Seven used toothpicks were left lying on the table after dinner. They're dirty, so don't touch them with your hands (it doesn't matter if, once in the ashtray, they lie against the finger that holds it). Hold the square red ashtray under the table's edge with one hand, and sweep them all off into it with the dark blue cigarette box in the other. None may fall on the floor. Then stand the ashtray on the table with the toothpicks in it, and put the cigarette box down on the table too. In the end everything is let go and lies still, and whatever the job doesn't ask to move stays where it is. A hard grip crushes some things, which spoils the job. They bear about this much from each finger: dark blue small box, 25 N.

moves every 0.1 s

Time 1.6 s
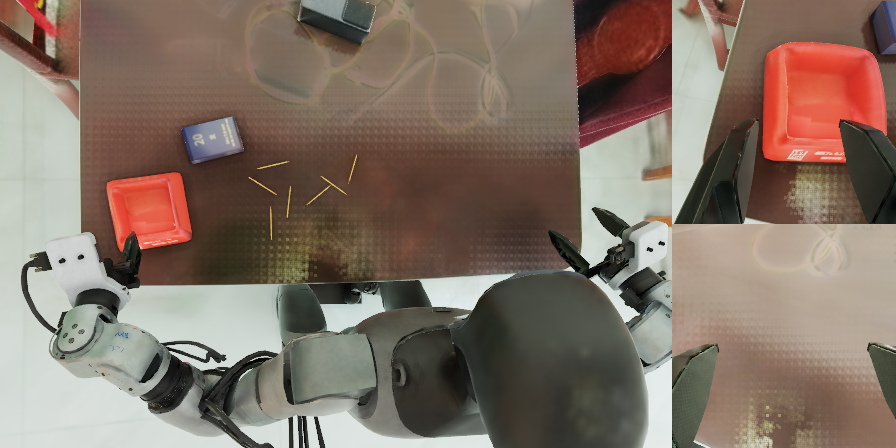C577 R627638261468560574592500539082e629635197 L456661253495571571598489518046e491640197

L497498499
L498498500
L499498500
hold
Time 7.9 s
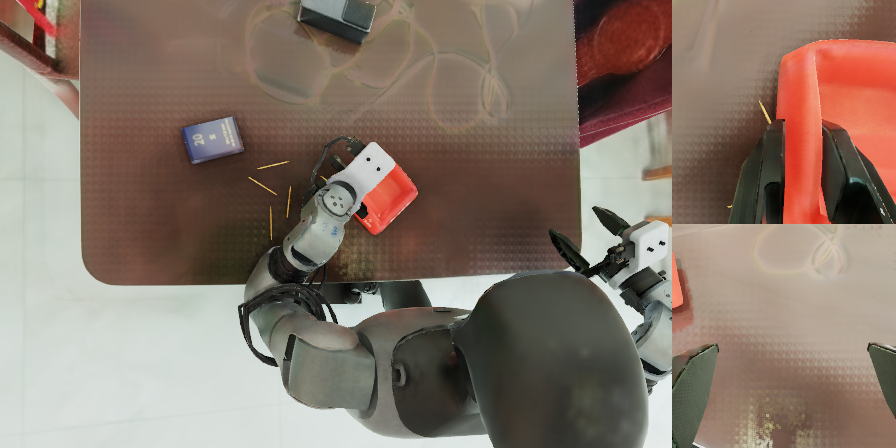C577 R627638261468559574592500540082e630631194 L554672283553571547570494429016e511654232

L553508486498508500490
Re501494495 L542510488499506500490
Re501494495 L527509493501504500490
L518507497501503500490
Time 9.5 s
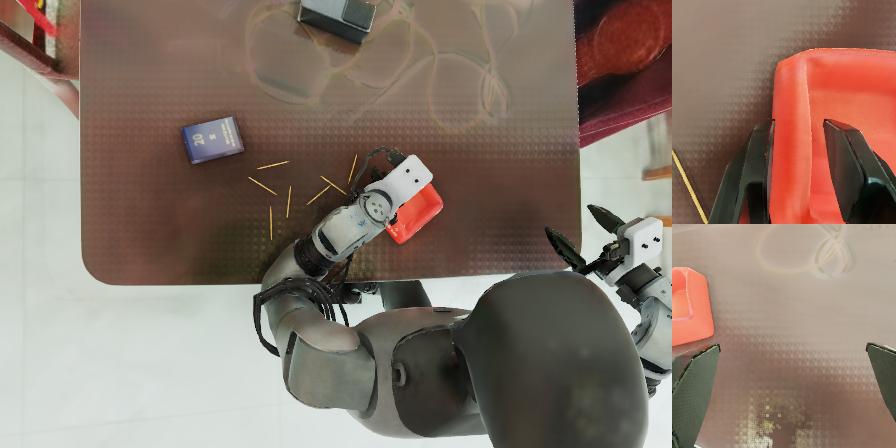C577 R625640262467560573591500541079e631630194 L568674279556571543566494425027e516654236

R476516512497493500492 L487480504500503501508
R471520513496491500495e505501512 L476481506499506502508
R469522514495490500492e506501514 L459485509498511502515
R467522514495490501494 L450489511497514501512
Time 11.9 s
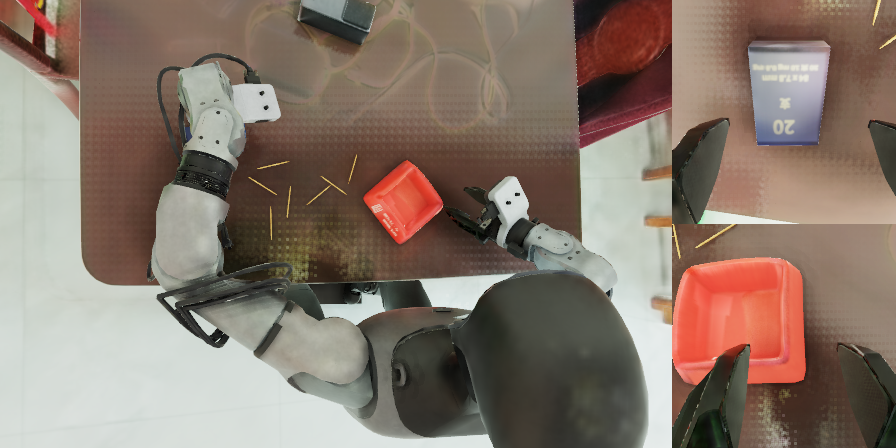C577 R589661270452571551578508562046e631638216 L490666293500600497529497404081e488614248

L498498502
hold
hold
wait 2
R498503502 L499503500
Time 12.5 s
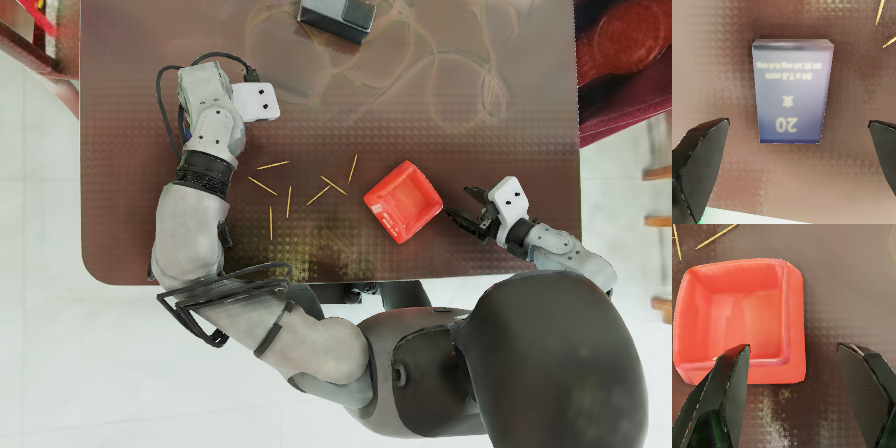C577 R589661270451571551578508563046e631639216 L490665294500600498529498404081e488614248

R495506505 L499506500
R490514511 L497514500499498500500
R487520515e498501510 L496522499
R486526516e498501510 L497526499499498499494
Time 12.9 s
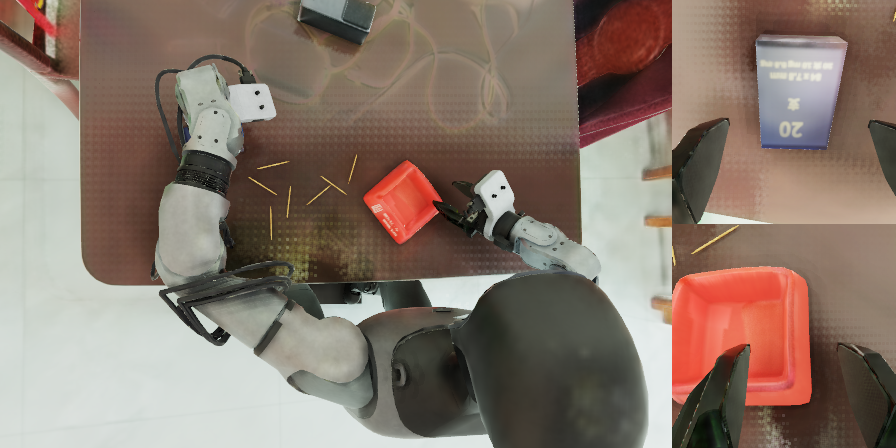C577 R585666274451571550577508563046e629640219 L488670294499600499532499405080e489615248

R487528515 L497526499499498499494
R490526513 L500522499499499499495
R493522510 L502518499
R496515507 L502513498
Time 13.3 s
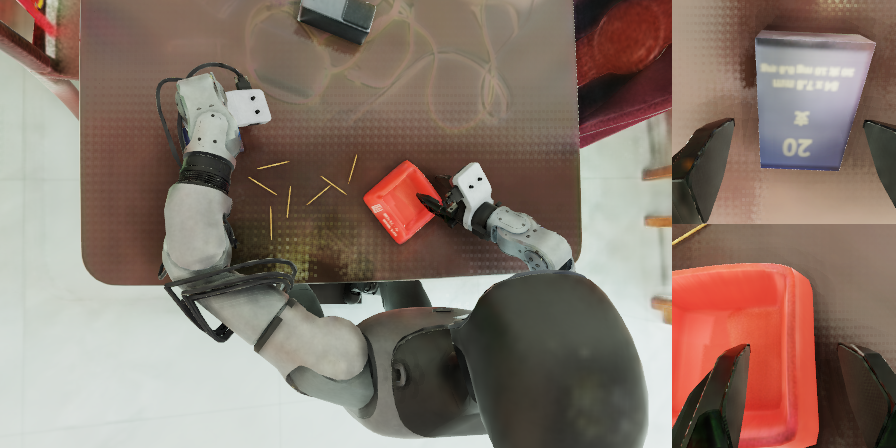C577 R582674277452572550578509562046e628641221 L487676295498600499533500405075e490619249

R497509505 L503510497
R499503503501500500493 L503506497499500498493
R499500502501500500493 L503505497499500498493
R499498502501500500486 L504504497499500498486
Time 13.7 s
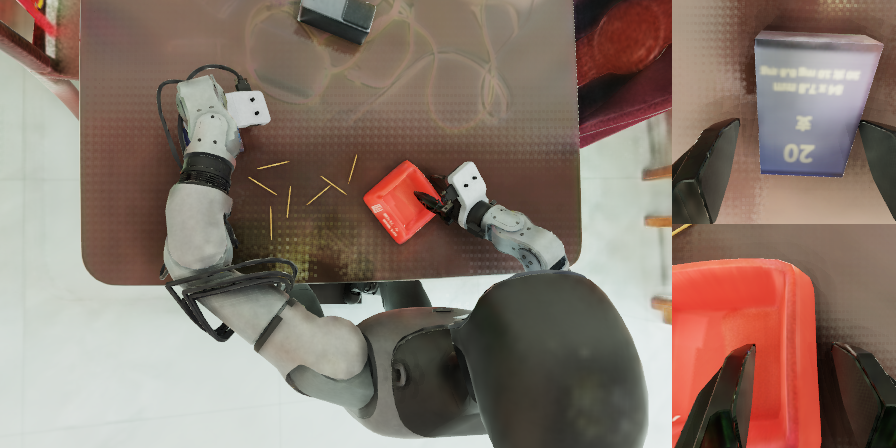C577 R581676278452572550578508563038e628641221 L487677295498600499532500405066e490619249

R500499501501500500486 L504504497499499498486
R500499501501500500486 L504504496498499498486
R500499501501500500486 L504503497499500498486
R500499501501500500486 L504502498499500498486
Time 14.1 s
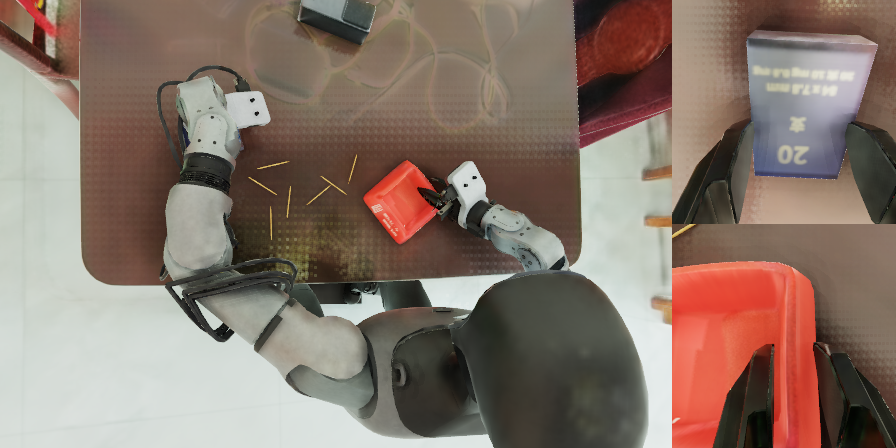C577 R581676278452572550578508563018e628641221 L487677295498600499533500406050e490619249

R500499500500500500488 L503502498499500499486
R500499500500500500490 L502502498499500499493
R500500500500500500493 L502502498499500499493
R500500500500500500494 L502502499499500499493
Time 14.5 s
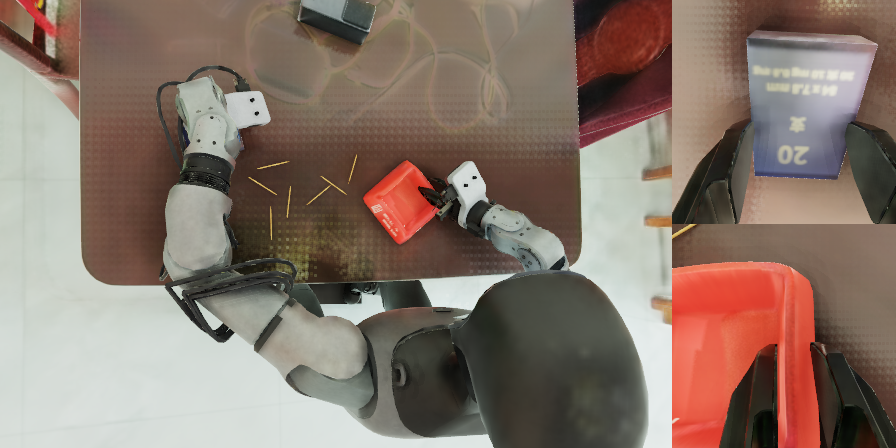C577 R581676278452572551578508563016e628641221 L487677295499600499534500406050e490619249

R501496500 L502499499
R502492500 L501496499
R511483498501502499490 L501489499
R518475497501504499490 L500482499
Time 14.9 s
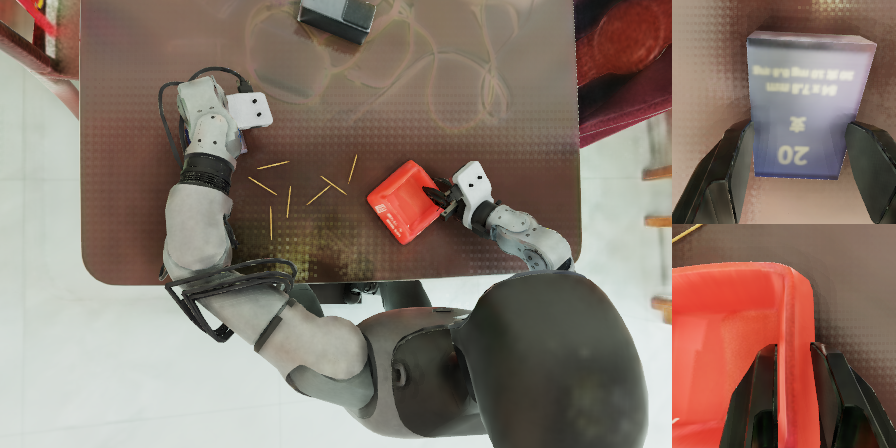C577 R583673278453572551579507562016e628641221 L488676293501600497533497406050e490619249

R521476496502504499490 L497480502
R520481495501504499490 L496482504
R513490497 L496489504
R505494499 L495492504502500502490e499491501
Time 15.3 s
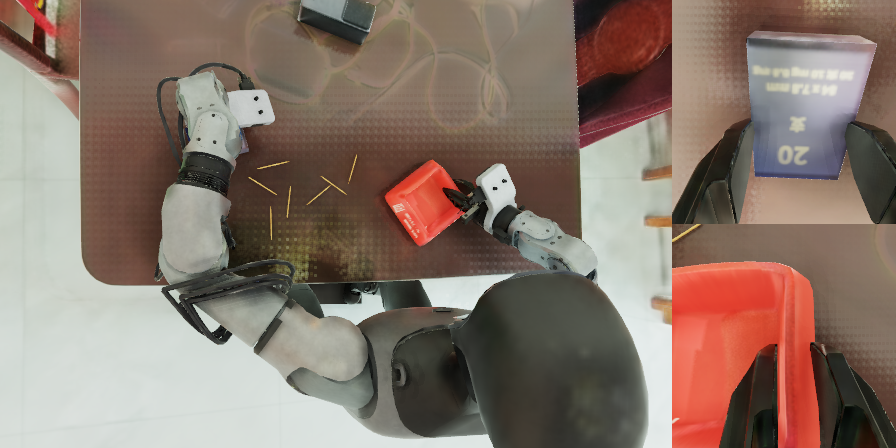C577 R589667277457572554581505558016e631638218 L489673293501600496532496405050e489617249

L495493505503500502490e499492501
L495494504
L495496503
L495495503
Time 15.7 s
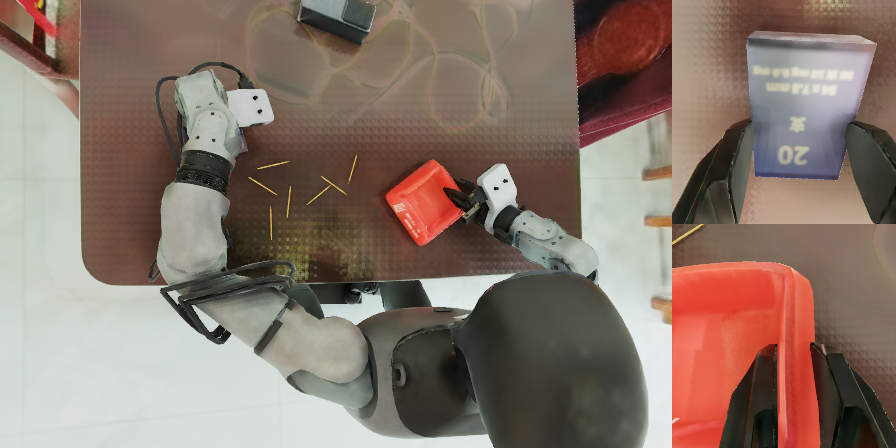C577 R589667277456572554581505558016e631638218 L488672293501600497532496405050e489616249

L496496503
L498496503
L499498503
L499498502
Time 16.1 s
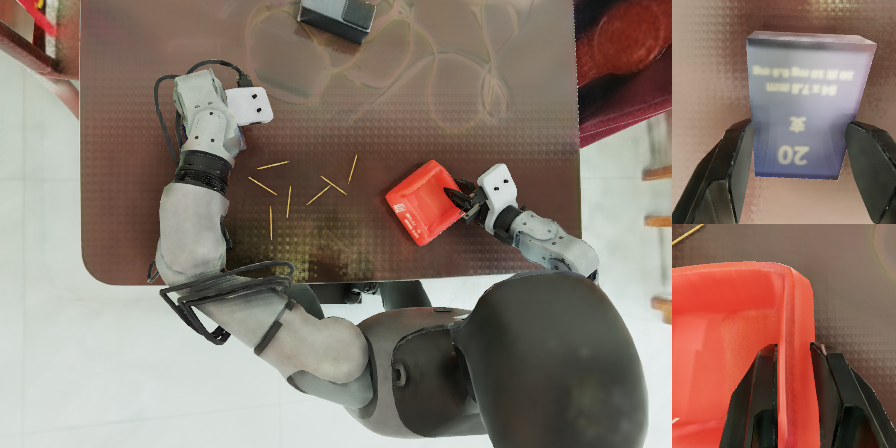C577 R589667277456572554581505558016e631638218 L488672294500600498532498405050e489615248

hold
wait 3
R504500496500503500490
R508500492500506500490
R516499482501512500490
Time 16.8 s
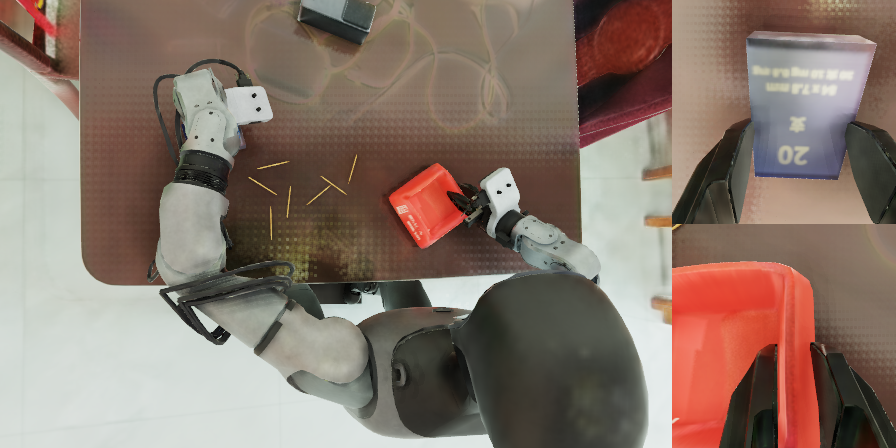C577 R592668274460573556584505553016e631638214 L488671294500600498533498405050e489615249

R522498475501517501490
R532497467502524500490e492489439
R537494464503528500490e488476431
R539492463505530500490
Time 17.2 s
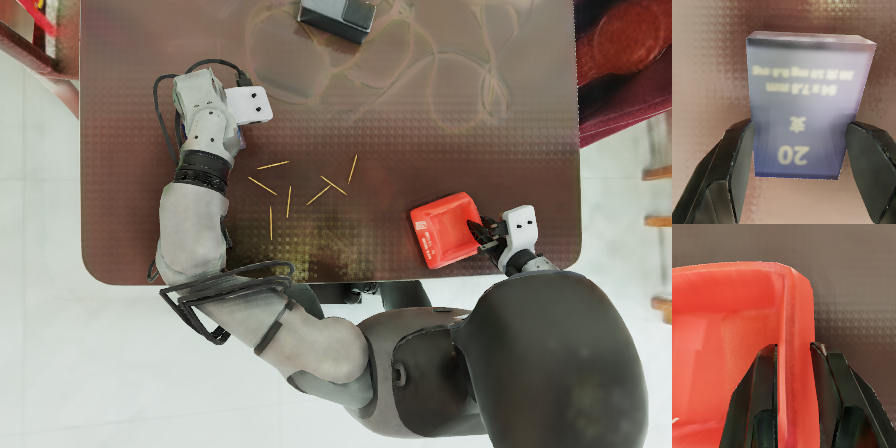C577 R604669260479575563596506526016e628632193 L488671294500600498533498405050e489615249

R539490464506531500490
R538491463506526499490 L501500498498502500490
R535490463507522500490 L501500495497505500490
R533494457506513500490 L502500489493512499490
